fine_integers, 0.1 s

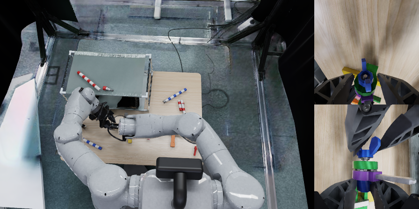R 349 259 57, 27 28 -92, 96 -2 28, 21. L 355 310 55, -31 -53 -79, 93 -1 -36, 34. Camera -23 53 1304, 38 2 -92, 5 -100 0
34867,25856,5746,-21580,-21938,-6265,2065,35494,31006,5549,19160,21146,-9529,3406

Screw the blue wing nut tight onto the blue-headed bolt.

34872,25856,5758,-21581,-21925,-6252,830,35390,30864,5335,19166,21096,-9632,3308
